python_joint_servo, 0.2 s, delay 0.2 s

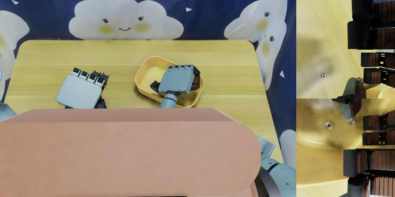R joints 137 -119 -148 -27 -66 72 70, 470 -157 21, -7 -43 -90, -75 62 -23, 19, tips -72 -80 102, -72 -107 109, -50 -117 107, -14 -82 62, 5 -92 54. L joints 3 100 -143 117 18 -113 75, 393 134 117, 25 4 -97, 97 -1 25, 8, tips -70 85 97, -68 105 103, -43 108 97, -12 82 60, 8 91 52. Camera 8 -14 846, 44 -2 -90, -1 -100 1
right.servo_j([2.394, -2.075, -2.576, -0.476, -1.157, 1.253, 1.213])
right.gripper.move(0.019)
right.move_thumb(-0.072, -0.080, 0.102)
right.move_index(-0.072, -0.107, 0.109)
right.move_middle(-0.050, -0.117, 0.107)
right.move_ring(-0.014, -0.082, 0.062)
right.move_little(0.005, -0.092, 0.054)
left.servo_j([0.056, 1.745, -2.499, 2.043, 0.310, -1.979, 1.310])
left.gripper.move(0.008)
left.move_thumb(-0.070, 0.085, 0.097)
left.move_index(-0.068, 0.105, 0.103)
left.move_middle(-0.043, 0.108, 0.097)
left.move_ring(-0.012, 0.082, 0.060)
left.move_little(0.008, 0.091, 0.052)

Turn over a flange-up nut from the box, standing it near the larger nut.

right.move_middle(-0.049, -0.117, 0.107)
right.move_ring(-0.014, -0.081, 0.062)
right.move_little(0.005, -0.092, 0.053)
left.servo_j([0.072, 1.742, -2.465, 2.074, 0.300, -1.995, 1.341])
left.gripper.move(0.007)
left.move_middle(-0.043, 0.107, 0.097)
left.move_little(0.008, 0.092, 0.053)
